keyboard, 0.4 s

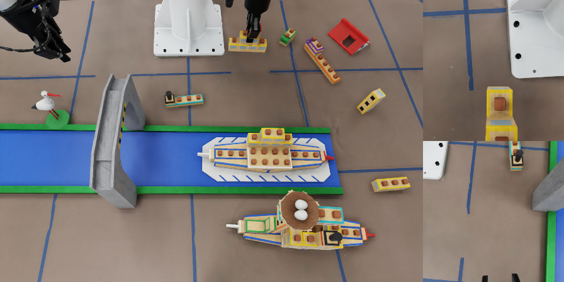R -376 594 535, 26 96 4, 16 0 -99, 29. L 156 661 696, 0 100 0, 0 0 100, 32. Camera 791, 4 91 42, 100 -5 0

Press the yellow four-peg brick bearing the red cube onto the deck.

L> d10 r62 s96 x32
